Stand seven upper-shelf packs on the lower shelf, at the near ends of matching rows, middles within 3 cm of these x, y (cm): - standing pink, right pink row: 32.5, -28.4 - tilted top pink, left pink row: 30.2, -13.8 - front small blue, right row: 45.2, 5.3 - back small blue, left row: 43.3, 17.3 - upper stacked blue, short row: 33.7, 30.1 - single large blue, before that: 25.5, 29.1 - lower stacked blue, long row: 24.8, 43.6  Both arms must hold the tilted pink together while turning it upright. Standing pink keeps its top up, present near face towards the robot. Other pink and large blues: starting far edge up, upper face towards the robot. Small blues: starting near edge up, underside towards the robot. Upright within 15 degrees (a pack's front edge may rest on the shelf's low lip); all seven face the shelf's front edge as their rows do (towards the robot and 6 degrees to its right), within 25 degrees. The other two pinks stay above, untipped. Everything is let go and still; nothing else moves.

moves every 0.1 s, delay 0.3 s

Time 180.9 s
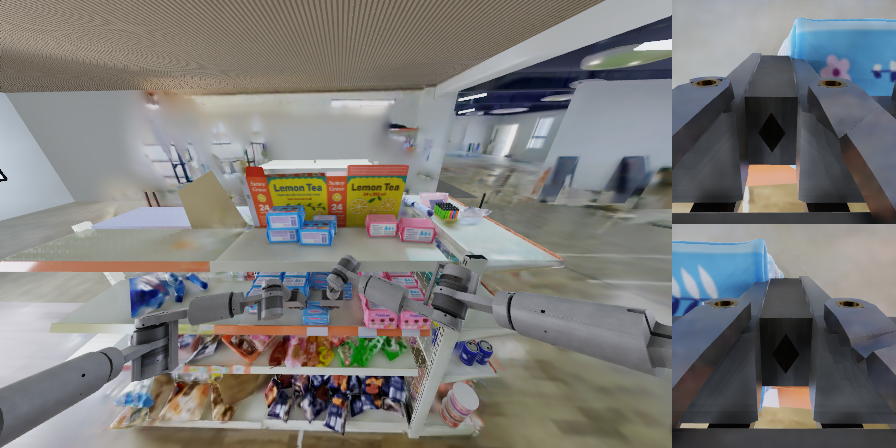C526 R490683404491588547600508503000e563595325 L459682404511586550599491493000e378610331 E500526

R510503495503498503500 L491502495501500500500
R505506490506496507500 L496504490502500499500
R505507488506494509500 L497504487503501499500
R504508487506494509500 L497505487
R504508489506495508500 L498505487502500500500
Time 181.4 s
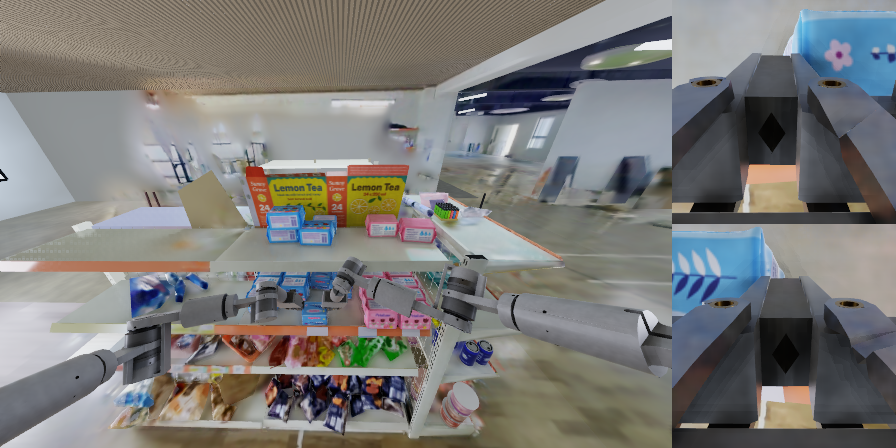C526 R491682400483584551598516507000e574601326 L456681402513585551599489492000e374611329 E500526

R504509488506494508500 L499505487503500500500
R502507487507493509500 L499505488503501500500
R504507488507493508500 L499505487503501500500
R503507488507493508500 L499505487
R500507489508494506500 L501506488505500500500
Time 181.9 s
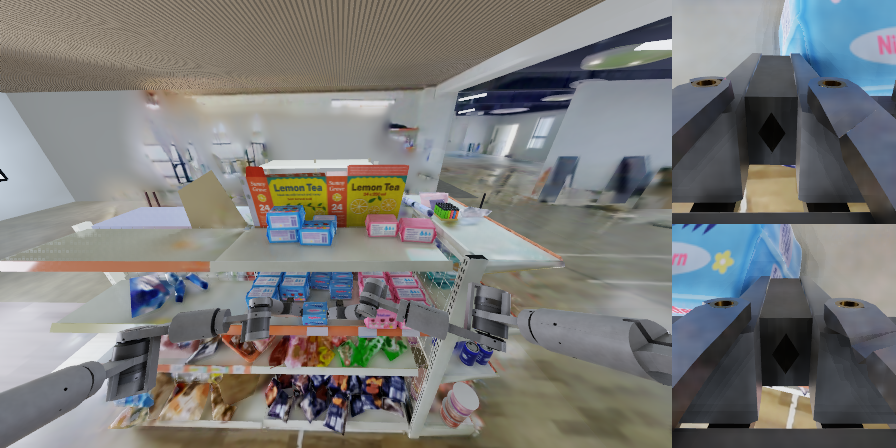C526 R491685395463573558593531521000e595614322 L455684396515582555599488491000e371616324 E500526

R498509489509495505500 L503507489508499501500
R496508490510495505500 L504508488508499502500
R493508493510499500500 L508506494511498502500
R490506497510503497500 L511506500514498503500
R488505497509504497500 L512506500514498503500
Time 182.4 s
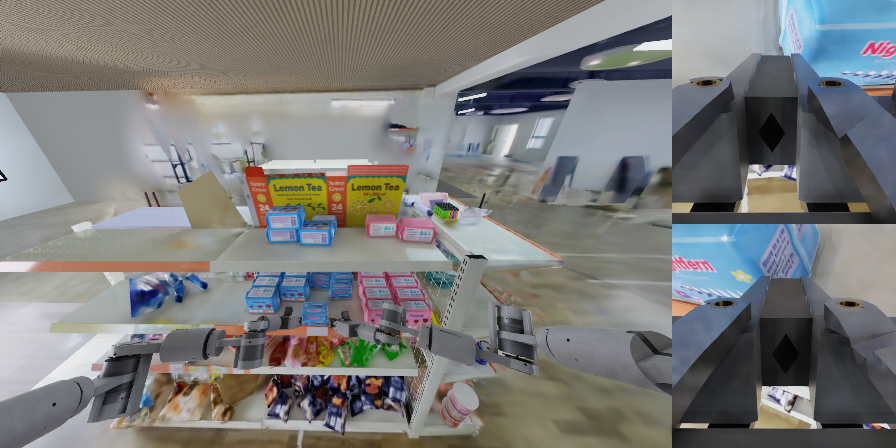C526 R491688389449557564586536537000e605624313 L456686390513575564599491491000e371622317 E500526

R488506498509504496500e470513476 L513506500514497503500
R488506498509505496500 L513506500514497503500
R487505497509505497500 L512506500514497503500
R491503503506502498500 L508504505509499502500
R496500510 L503502511
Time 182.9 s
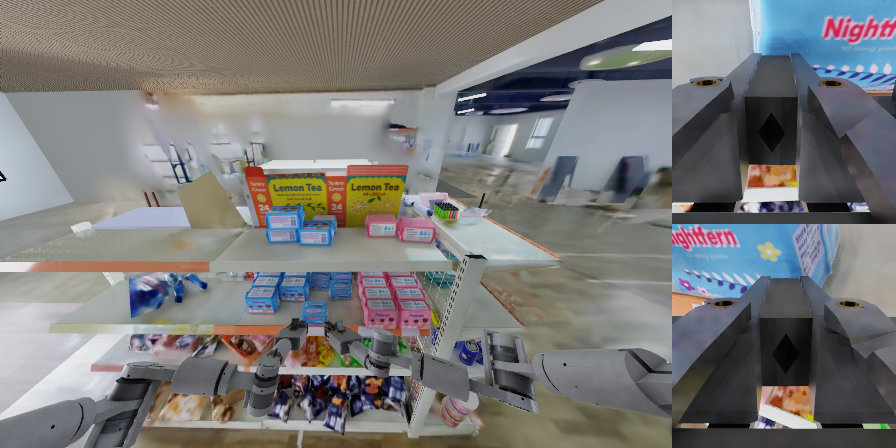C526 R486691389457548577590524536000e596631302 L462689390506556582600497495000e381629310 E500526

R499500514501501500500 L501501514501499500500
R499500514 L501500514
R498500514 L502500514501500500500
R499501514501500499500 L501500514502500501500
R498499513 L501500514
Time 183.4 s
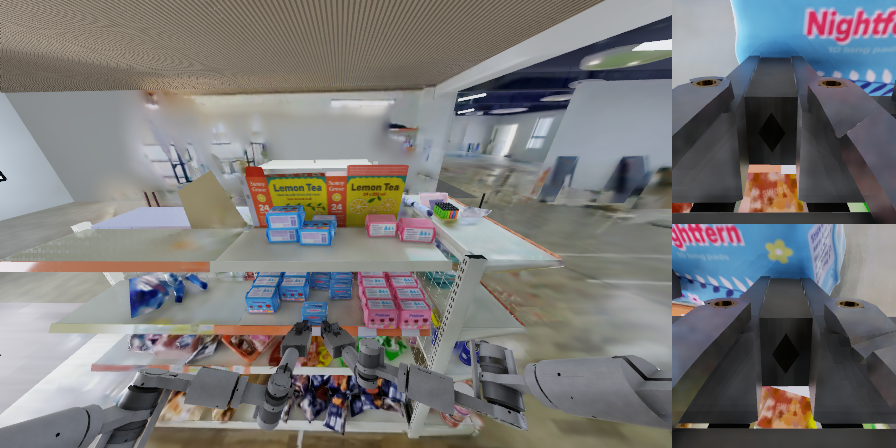C526 R484693393461545580592519534000e587632298 L464691394503549587600499497000e388631309 E500526

R498500513502501500500 L502501513
R499500514 L501500513
R499499514e496490514 L501500514
R499499514e497489516 L501500514
R500499514 L500499514
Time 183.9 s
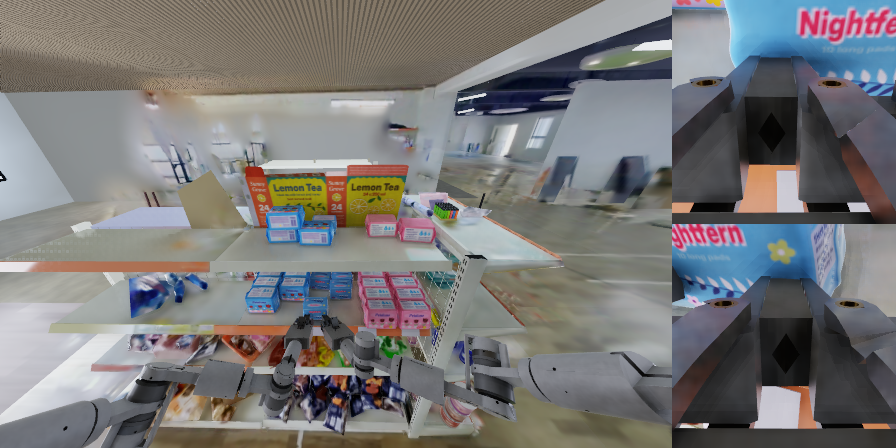C526 R483693401461543582592519534000e583629301 L464692402503548588600500497000e390629311 E500526

R500499514 L500499514
R500499514 L500500515
R499499514 L500500514
R499500513 L500499513
R500499514 L501499514
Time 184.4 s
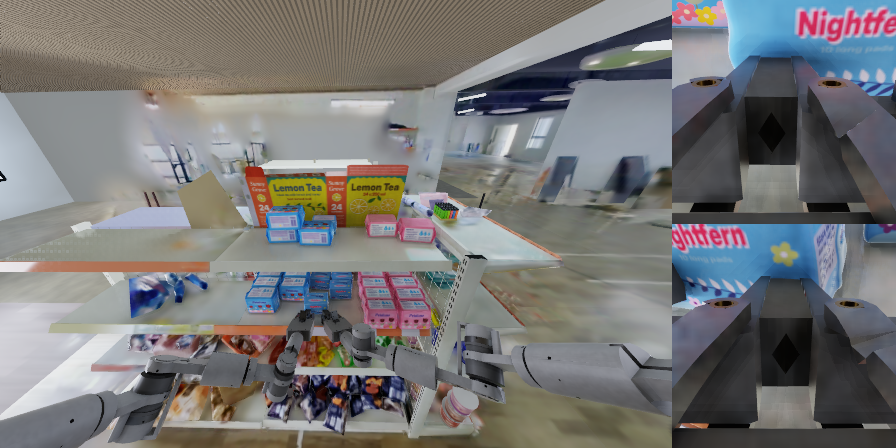C526 R484693408462543582592519534000e580625306 L464692409503548588600500497000e392627314 E500526

R500499514 L501500514
R500500514 L500500514
R499500514 L500500514
R499499513 L501500514
R499499513 L501499514
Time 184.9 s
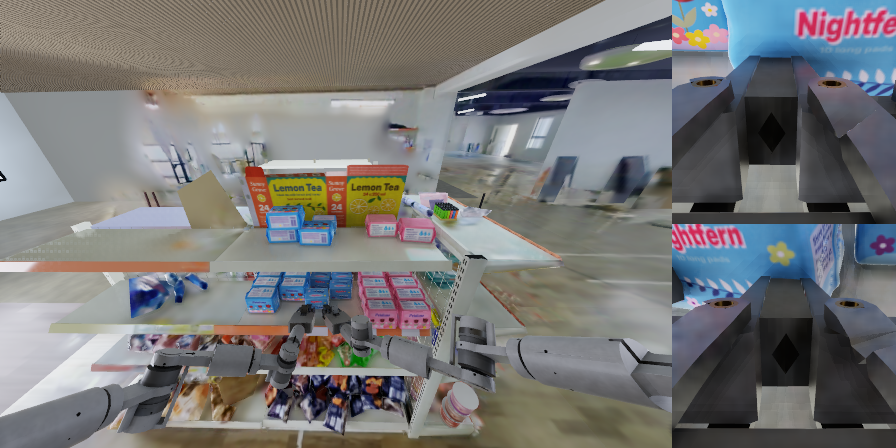C526 R484693416462543582592519533000e575621309 L465692417503548588600500497000e394625317 E500526

R499499514 L500499514
R499499514 L500500513
R498499513 L501500514
R500500513 L501500514
R497498513 L501499514
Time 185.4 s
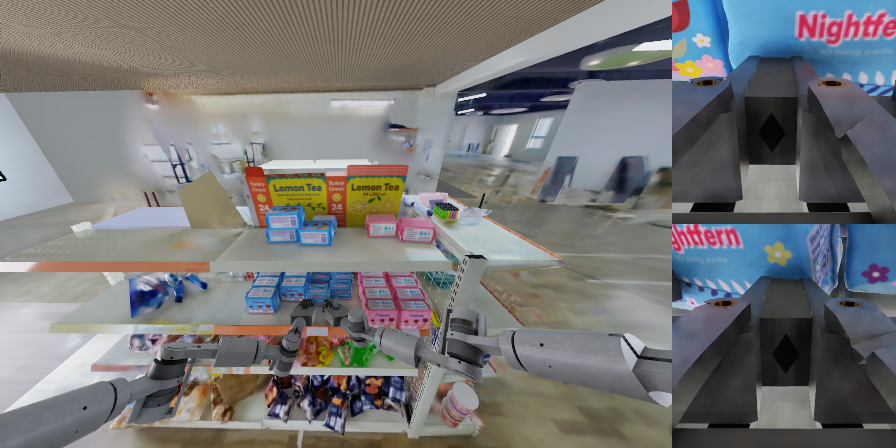C526 R484693423462543582592519533000e568615311 L464692424503548588600500497000e397623319 E500526

R499500511 L500500511
R500501499e512509504 L500501499
R501501489 L500501489
R503503486 L499501486
R503503486 L499501486
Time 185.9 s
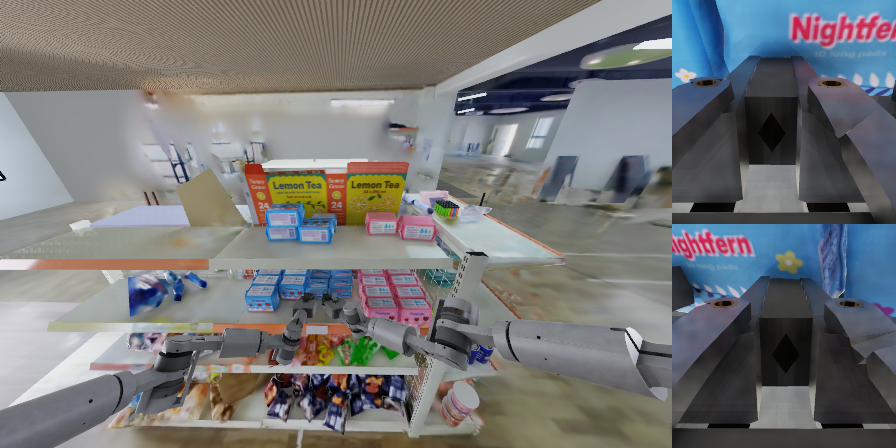C526 R481688427460542581592519535000e564610314 L464688430503547588600499497000e397620321 E500526

R503503486 L499501486
R502502486 L499501486
R502502486 L499501486
R502502487 L499501486
R501502486 L499501486e497500498
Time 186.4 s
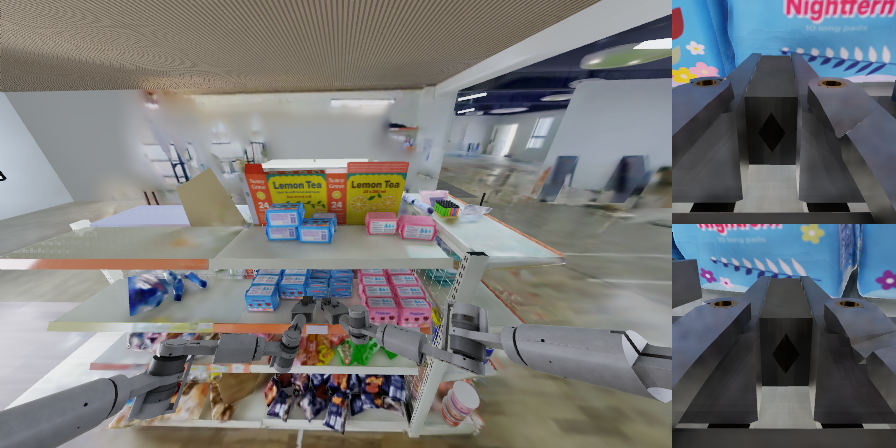C526 R482688420461543581592520534000e574616313 L464687421503547588600499497000e394621320 E500526

R502501486 L499501486e497500498
R502501486 L499501487
R502502486 L499500486
R501502486 L499501486
R501502487 L499501488
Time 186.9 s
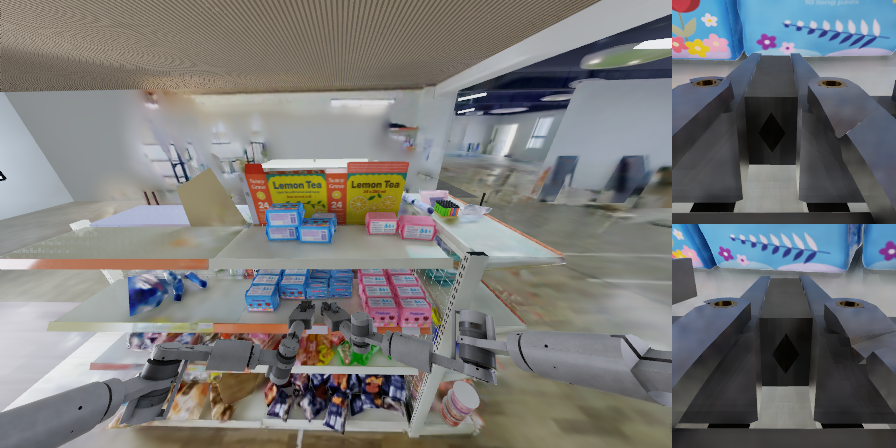C526 R482688413461543582592520534000e579620311 L464687415503547588600499497000e391623318 E500526

R501501489 L500501489
R501501490 L500501489
R501501490 L500500490
R501501494 L500500495
R501501495 L499501496
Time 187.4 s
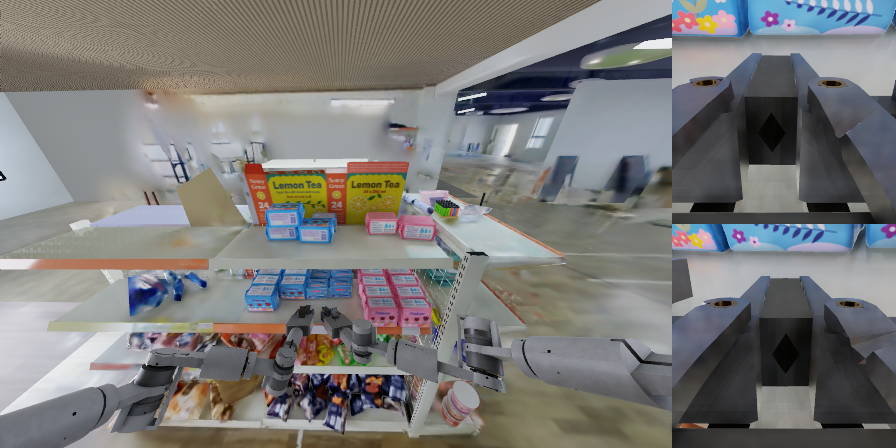C526 R482688407461543582592520534000e582623309 L463687408503547588600499497000e389625316 E500526

R501501494 L499501494
R501502494 L500501493
R500501494 L500501494
R500501494 L500500494
R501501495 L500500495
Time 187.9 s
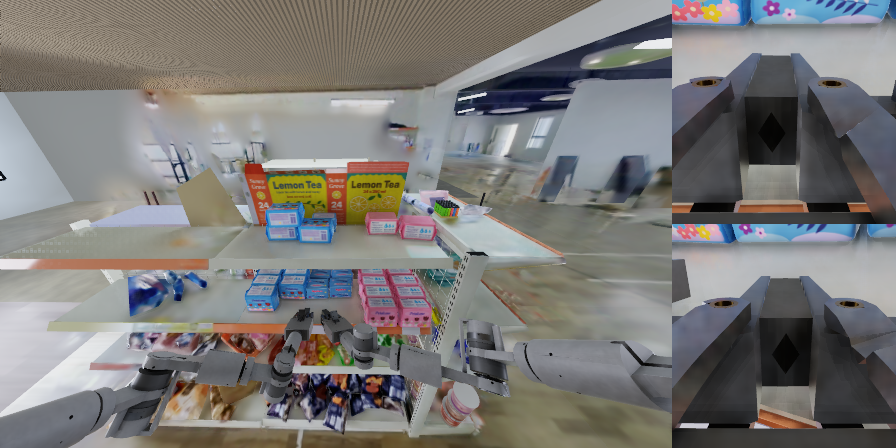C526 R482688403461543581592520534000e584625307 L463687405503547588600499497000e388626315 E500526

R501501496 L500501496
R500501496 L500501496
R500501496 L500501496
R501501496 L500500496
R501501497 L500500497
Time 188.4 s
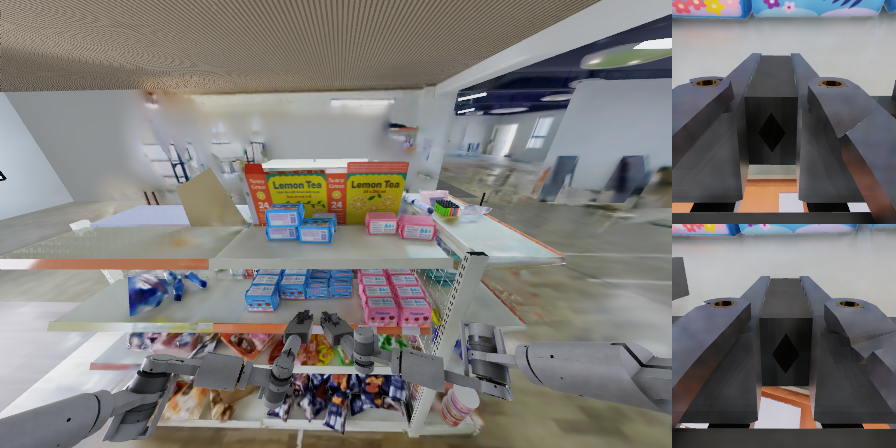C526 R482688401461543581592520534000e585626307 L463687403503548588600499497000e388626314 E500526

R501501497e501497502 L500501497
R500500497e501497502 L500501497
R500500497 L500500497
R500501497 L500500496
R500501497 L500501496
